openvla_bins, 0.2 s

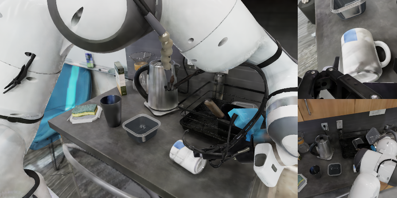R 166 162 605, -65 24 72, 75 4 66, 88. Camera 506, -5 -89 -46

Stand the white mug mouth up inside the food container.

124 124 129 112 137 105 255
